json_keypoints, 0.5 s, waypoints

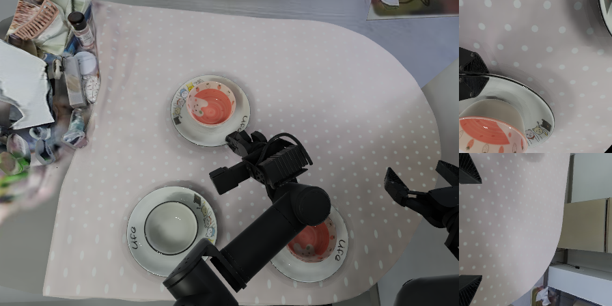R 372 -219 194, 81 12 -58, 16 -99 2, 108. L 472 149 35, 52 34 -79, 67 42 62, 4. Camera 132 217 878, 34 -7 -94, 1 -100 8
{"right": {"points": [274.7, -233.8, 263.5, 361.1, -156.2, 192.7, 382.1, -282.4, 195.7]}, "left": {"points": [409.6, 108.1, 129.6, 479.7, 153.6, 42.7, 463.5, 143.5, 27.7]}}

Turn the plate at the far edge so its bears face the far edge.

{"left": {"points": [475.8, 201.7, 134.9, 559.0, 200.3, 47.8, 543.5, 200.5, 35.3]}}
